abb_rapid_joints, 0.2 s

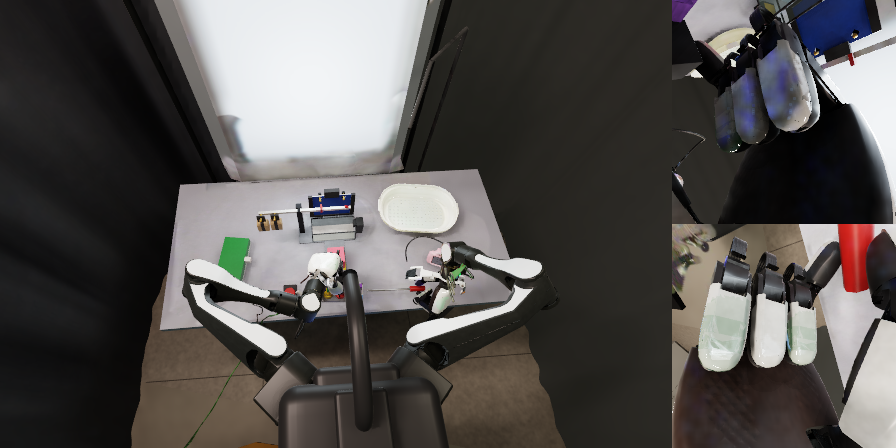R joints -46 -35 52 -144 71 -91, 251 -272 69, 49 15 -86, 87 -3 49, 17, tips 33 90 71, 37 50 76, 25 72 2, 41 69 -11, 56 66 -23. L joints 29 -70 13 95 80 -61, 266 -4 143, -2 -77 -64, 100 -3 1, 27, tips 29 -100 73, 31 -51 80, 11 -76 7, 25 -76 -5, 40 -76 -18. Camera -139 41 1219, 50 -3 -87, -5 -100 1
T_ROB_R: MoveAbsJ [-46.0,-34.6,52.0,-144.5,71.3,-91.5], vmax, fine, tool0;
T_ROB_R: g_MoveTo 16.9;
T_ROB_R: Set_thumb [32.8,89.6,71.3];
T_ROB_R: Set_index [37.0,50.0,76.0];
T_ROB_R: Set_middle [25.0,71.7,1.7];
T_ROB_R: Set_ring [40.6,68.7,-10.6];
T_ROB_R: Set_little [56.1,65.7,-22.8];
T_ROB_L: MoveAbsJ [29.3,-70.0,13.5,94.9,80.3,-61.2], vmax, fine, tool0;
T_ROB_L: g_MoveTo 27.3;
T_ROB_L: Set_thumb [28.9,-100.2,73.3];
T_ROB_L: Set_index [31.4,-50.7,79.7];
T_ROB_L: Set_middle [10.8,-76.3,7.1];
T_ROB_L: Set_ring [25.3,-76.4,-5.0];
T_ROB_L: Set_little [40.5,-76.1,-17.8];

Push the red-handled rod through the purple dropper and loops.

T_ROB_R: MoveAbsJ [-43.9,-34.8,51.2,-145.9,72.0,-88.7], vmax, fine, tool0;
T_ROB_R: g_MoveTo 0.0;
T_ROB_R: Set_ring [40.7,68.7,-10.5];
T_ROB_L: g_MoveTo 33.3;
T_ROB_L: Set_thumb [28.9,-99.6,73.2];
T_ROB_L: Set_index [31.4,-50.9,79.6];
